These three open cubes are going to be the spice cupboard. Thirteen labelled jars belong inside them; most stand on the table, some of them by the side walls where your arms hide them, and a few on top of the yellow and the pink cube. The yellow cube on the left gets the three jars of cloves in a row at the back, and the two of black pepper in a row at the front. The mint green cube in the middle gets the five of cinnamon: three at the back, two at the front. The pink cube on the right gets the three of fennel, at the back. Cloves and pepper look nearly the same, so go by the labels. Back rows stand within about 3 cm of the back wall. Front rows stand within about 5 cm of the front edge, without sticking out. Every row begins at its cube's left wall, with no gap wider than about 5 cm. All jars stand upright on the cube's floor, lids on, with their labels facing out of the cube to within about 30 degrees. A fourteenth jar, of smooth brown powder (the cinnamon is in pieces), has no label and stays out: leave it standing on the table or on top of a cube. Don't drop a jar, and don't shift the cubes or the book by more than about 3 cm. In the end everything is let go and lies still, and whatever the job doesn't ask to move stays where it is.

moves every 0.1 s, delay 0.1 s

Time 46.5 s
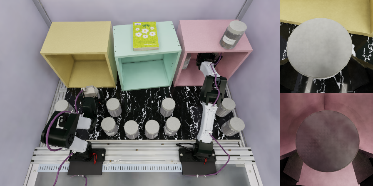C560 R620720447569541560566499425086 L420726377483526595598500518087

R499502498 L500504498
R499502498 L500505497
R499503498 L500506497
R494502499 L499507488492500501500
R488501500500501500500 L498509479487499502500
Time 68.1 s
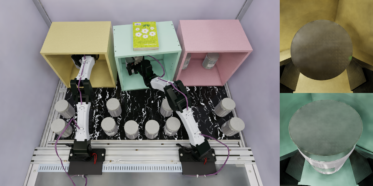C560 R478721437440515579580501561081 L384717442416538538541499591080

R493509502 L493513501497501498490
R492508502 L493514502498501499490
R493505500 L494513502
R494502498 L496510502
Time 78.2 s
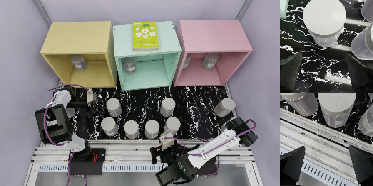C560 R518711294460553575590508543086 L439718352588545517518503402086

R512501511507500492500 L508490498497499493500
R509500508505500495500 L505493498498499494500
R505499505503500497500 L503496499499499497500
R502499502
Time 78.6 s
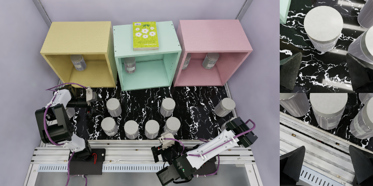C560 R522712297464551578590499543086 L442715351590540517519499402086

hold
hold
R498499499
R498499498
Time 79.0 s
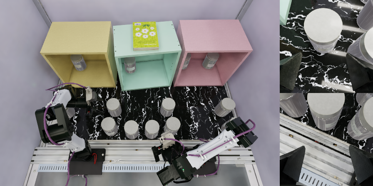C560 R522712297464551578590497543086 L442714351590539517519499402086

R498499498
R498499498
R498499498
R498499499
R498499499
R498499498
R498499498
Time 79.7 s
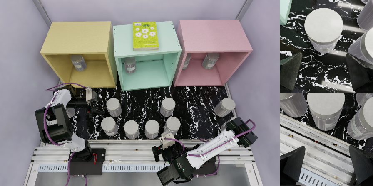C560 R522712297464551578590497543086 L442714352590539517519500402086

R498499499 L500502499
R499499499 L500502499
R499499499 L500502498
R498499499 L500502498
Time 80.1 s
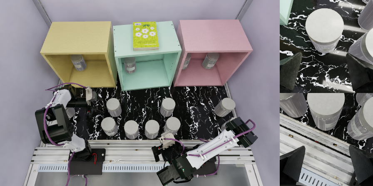C560 R522712297464551578590497543086 L442714352590539518519500402086

R498499499 L500502498
R499499499 L500502499
R499500499
hold
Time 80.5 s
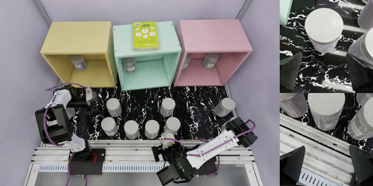C560 R522712297464551578590498543087 L441715351590540518519500402086

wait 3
R495503503500498501500 L503503503
R490506506500497501500 L506506507500499500500
R487510513500497501500 L510509509
R489515519501497499500 L512510511
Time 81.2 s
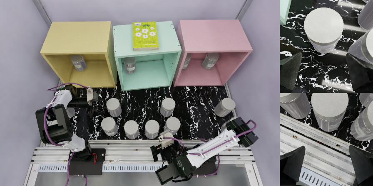C560 R519711298462551577590502543086 L443716352590540517519499402086

R490519522502496498500 L514509512502498499500
R488520522501496498500 L515509513503498499500
R486520521500495499500 L516508512503498499500
R485520521499495499500 L517507513504498499500
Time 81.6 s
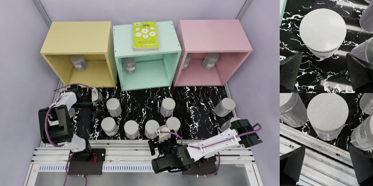C560 R517715307464549579591500541086 L448721353590541516518498402086

R484521519499494499500 L516506513504498499500
R484520517499494500500 L515505512504498499500
R485517511498494500500 L510503512503498499500
R487517508498494500500 L507502512503498499500
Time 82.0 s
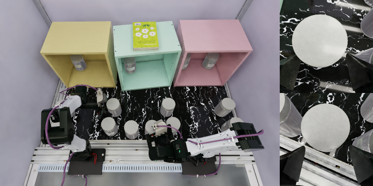C560 R514719315464549580591500541086 L453724353590540516518497402086

R490517506498494499500 L506501510503499500500
R493518506498495498500 L506502508
R495518505498496498500 L505502506
R497517503498497498500 L504502505
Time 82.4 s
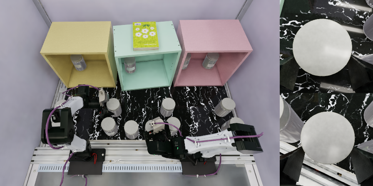C560 R512721318463549579591500542086 L456725354590540516519498402086

R499517502498497498500 L503502504
R502517502497498497500 L503502503
R503518503497498497500 L503502503502500500500
R503517501497498497500 L502500504
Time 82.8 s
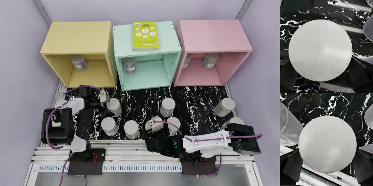C560 R511722320464549580591499541087 L456726354590540516519497402086

R502515498498497498500 L502499504
R501514496498497498500 L501499504
R501513495498497498500 L500498504
R502513495498497498500 L500498504
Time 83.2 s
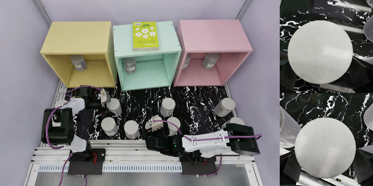C560 R511723321465549580591499541087 L457726354590540516519497402086

R502512496497497498500 L500498504
R502510496498497499500 L500498504
R500506497 L500498503
R499503498 L500499502
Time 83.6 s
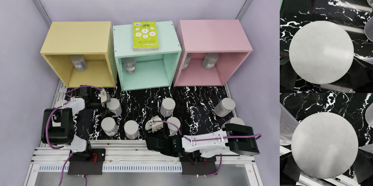C560 R512726320464551578590498543087 L457726354590540517519498402086

hold
hold
hold
hold
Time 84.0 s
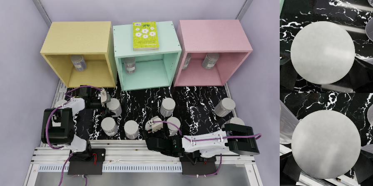C560 R512726320463551578590499544087 L457726355590540517519499402086

hold
R501500500500501500463 L500499500500500499463
R501500500500501500463 L500500500500500500463
R501500501500501500470 L500500500500500500471
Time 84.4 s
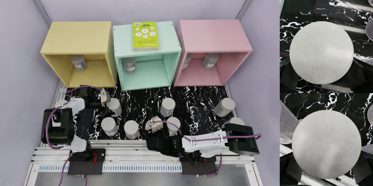C560 R512726320463551578590499544081 L457726355590540517519499402080

R501500501500501499470 L500500500500500500470
R502500501500501499470 L500500500500500500470
R506492500500500496490 L500490496497500499490
R512483500500501493490 L500481492494500499490
R512469502500502493490 L499469496495499500490
R509455504500504495490 L498458504498498500490
R498446511500507501490 L495461512501495500490
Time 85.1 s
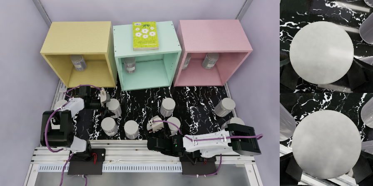C560 R515722320468554577590491544081 L457720353590541516519496402080

R493443517500511504490 L493470512501492499490
R493448521500513504490 L492480511499491499490
R492455527501514504490 L489485513499488500490
R490461532503514505490 L486487517500487500490
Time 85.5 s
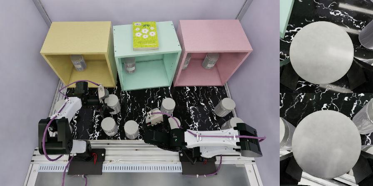C560 R512708325474554580594494535081 L456713355589540522525496403080

R490466533504513506490 L486488518502487500490
R490470538506513507490 L484489517502485500490
R490470543509514508490 L483491516501484500490
R490471549511515509490 L481492517501482499490
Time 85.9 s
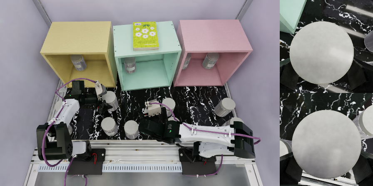C560 R510704334484554583597494523081 L452710358585541533537497407080

R490472540511511508490 L485493516501486499490
R490470542516513509490 L481492519502483499490
R491468546521516509490 L478490522502480499490
R491469540519514508490 L480492519503483499490
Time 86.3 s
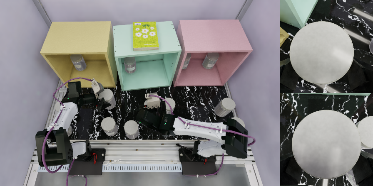C560 R509704344492548587599495512081 L447709362580540545551496414080

R493469541521515507490 L477489522505481499490
R494466540523516507490 L475488525506479498490
R493467540523515507490 L471487529507476498490
R495472539521514506490 L469484533509474497490
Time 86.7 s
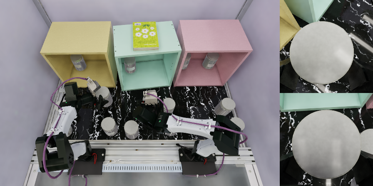C560 R509704352501538592600494502081 L442707365572539557563497423080

R497477542515511506490 L470482537512475497490
R500481547511510506490 L470483539513475497490
R501484544507509505490 L473483536513479498490
R500487545504508505490 L474486537511481499490
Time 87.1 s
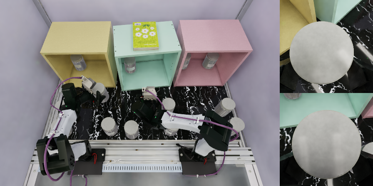C560 R510706365512530595599492490081 L435705373558533575580498439080

R496488545502506506490 L475491538509483499490
R496490548501506507490 L475496539507483499490
R495490538501504507490 L480495532507486500490
R497492538500503506490 L482495536506488501490
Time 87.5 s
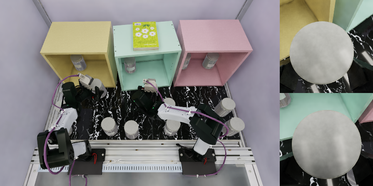C560 R513709377520532593598492482081 L430707380548531582587497450080

R496493539499503506490 L483495542505489502490
R497494546498504506490 L482499549502489503490
R497493538498503505490 L486492544504491503490
R501497537497503504490 L487486547505492504490
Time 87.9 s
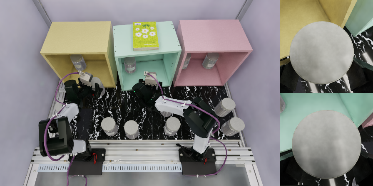C560 R514712388524537590597493477081 L427713388541537584591495458080

R501498537496503504490 L488485549505493504490
R500498545496504505490 L488490556503493504490
R498495536498503505490 L490492545502494503490
R502496536497504505490 L491495542501494503490
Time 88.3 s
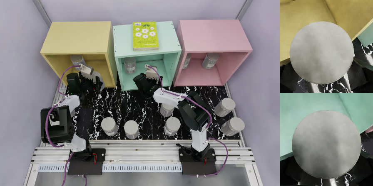C560 R516716399528543586596492473081 L425714399536539585592497462080

R502496537497504506490 L492496543501494503490
R500496546497506507490 L492495553501494503490
R498494536499504507490 L493495543501495502490
R502495533498505506490 L495495540502496502490
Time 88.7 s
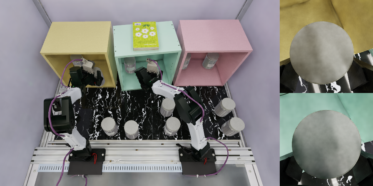C560 R517719410531548582595492469081 L424716409533542584594497465080

R502494528498504505490 L496494536502496502490
R499490532500504506490 L498492540503497502490
R498490528501503506490 L498492536504497502490
R500489523502503505490 L498492529504497502490
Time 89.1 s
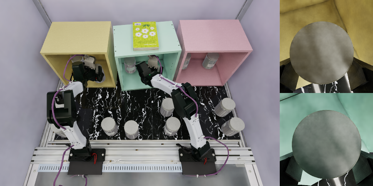C560 R518721417533552579594491466081 L424717417532544584594496466080

R500488520502503505490 L498491524505498501490
R498487519503503505490 L499490523505498501490
R498487517503502505490 L499489523506498501490
R498487516504502505490 L499488522506498501490
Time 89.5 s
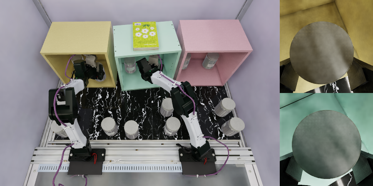C560 R518721421534553578593492464081 L424718419532545584594496467080

R499487516504502505490 L499488522506499501490
R498487517504502505490 L499487522506499501490
R498487517504502505490 L499487522506499502490
R498487513504502504490 L499487519506499502490
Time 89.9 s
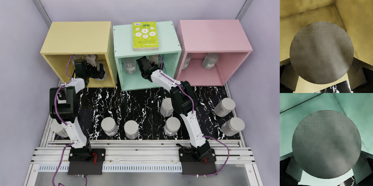C560 R519721424534553577593494464081 L425718421532545584594496466080

R498487510504502504490 L498488517506499501490
R498487508504501503490 L497488516506498501490
R498487507504501503490 L497488516506498501490
R498487507504501503490 L497488516506498501490
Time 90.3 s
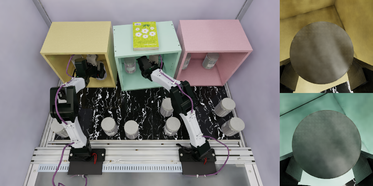C560 R519721425534553577593494463081 L425718422532545584594496466080

R498487507504501503490 L497488516506498502490
R498487507504501503490 L497489515506499502490
R498488507504501503490 L498489511505499501490
R499491505503501503490 L498491507504500501490
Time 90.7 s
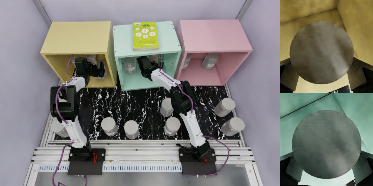C560 R518720426534552578593496463081 L425717425531543585594498467080

R499494503 L499494504
R499496501 L500497502
R499497501
R499497501
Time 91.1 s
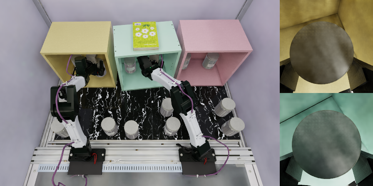C560 R518719427534552578592497462081 L424715426530541586595499467080

R499497501
R499497501
R499497501
R499497501
R499497501
R499497501
R499497501
R499497500
R500498500
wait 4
R505500509499499499490 L503504510499499500490
R509501518498499499490 L507506521
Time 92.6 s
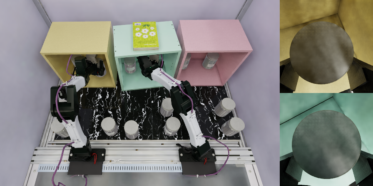C560 R518719427533552579592498462081 L424715426530541586594499467080

R513501527 L511508531
R516509528496499497490 L512510531497499499490
R516521519493498495490 L510510525497498499490
R511528511491498494490 L506507520497498499490
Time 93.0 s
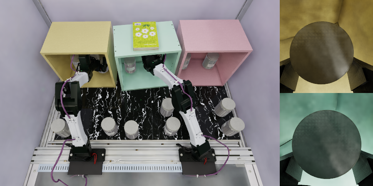C560 R522712438533548581592505460081 L429717437531540586594501466080

R506528506492497494490 L504505516497497499490
R504522505493497495490 L503504513498498498490
R504519504494497495490 L503504511498498498490
R502516502495498496490 L502505506497498498490
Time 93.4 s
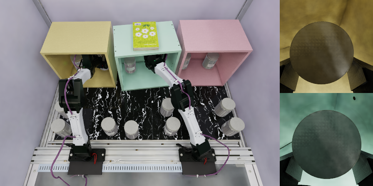C560 R523715441533550580592503461081 L430717443531540586594501466080

R504518502495498496490 L502507504497498498490
R505522501495499496490 L502507503498498498490
R506525502494499496490 L502508504498498498490
R505526503495499496490 L502509505
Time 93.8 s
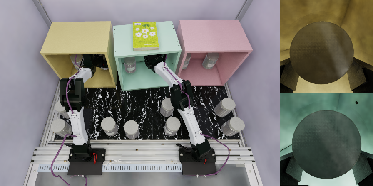C560 R523715442533550580592503461081 L431719444531540586594501466080

R504524503495499496490 L501506505
R503521500495499496490 L500503503
R502517499496498497490
R502516498496498496490
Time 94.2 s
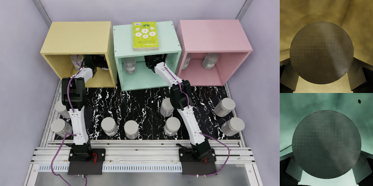C560 R524718443533550580592502460081 L431721446531541586594500466080

R502516497495498496490
R503516497496499496490
R502515498496499497490
R502515498496499498490
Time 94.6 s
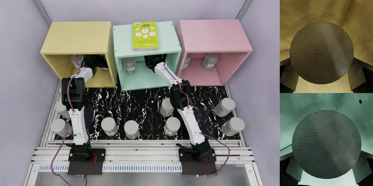C560 R524718443533550580592501461081 L431721446530541586594499467080

R502513498497500498490
R502508498
R501502498
R501499499
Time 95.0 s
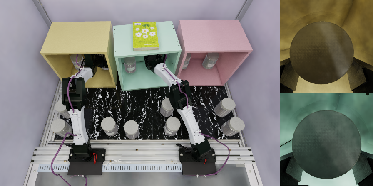C560 R524722443533552579592498462081 L431721446530541586595499468080

R501498499
R501498499
hold
R501499499
R501499499
R501498499
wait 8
R500499499500500500514 L500499500500500500514
R501499499500500500507 L501499500500500500508
R500499499499500500507 L500499500500500500507
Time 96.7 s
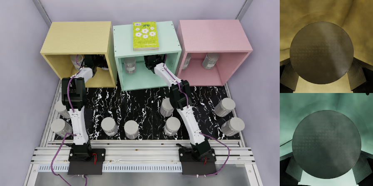C560 R524722443534552579592498462085 L431721446530541586595499468085

hold
R500497500 L500503498
R499495502 L500503498
R498495503 L501503498
